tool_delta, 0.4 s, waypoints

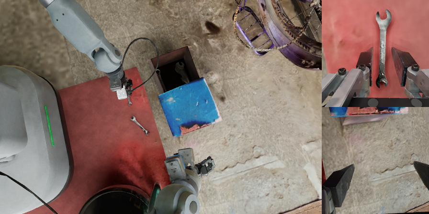R 131 827 -41, 33 89 30, 89 -40 22, 81. L -159 1095 253, 13 96 -24, -98 8 -21, 25. Camera 1110, 0 98 17, 100 0 0

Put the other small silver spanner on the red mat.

R500500500500500500499 L501499471501503502502
